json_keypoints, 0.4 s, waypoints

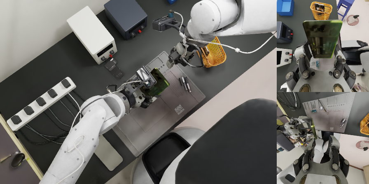R 344 -173 313, -1 37 -93, -8 -93 -36, 43. L 336 -75 225, -3 -80 -60, -100 2 3, 75. Camera 237 59 1081, 13 -10 -99, -61 -79 0
{"right": {"points": [344.7, -217.1, 424.6, 346.1, -143.8, 324.5, 341.1, -202.6, 301.4]}, "left": {"points": [340.3, 20.8, 297.1, 288.6, -73.8, 226.1, 383.9, -75.6, 223.1]}}

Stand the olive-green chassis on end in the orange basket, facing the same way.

{"right": {"points": [343.4, -198.6, 413.3, 344.2, -113.1, 323.3, 341.9, -169.4, 292.6]}, "left": {"points": [347.7, 23.1, 290.4, 304.8, -80.0, 231.5, 383.6, -81.7, 229.8]}}
